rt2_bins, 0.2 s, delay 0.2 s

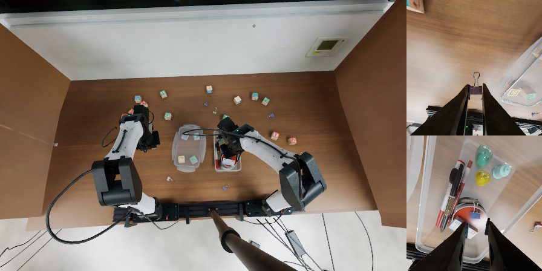R 251 -102 75, 3 2 -100, 37 -93 -1, 28. L 291 264 94, -5 0 -100, 21 -98 -1, 18. Camera 15 41 918, 36 -2 -93, -5 -100 0

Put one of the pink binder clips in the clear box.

0 131 124 142 128 126 124 184 121 106 125 128 131 130 245
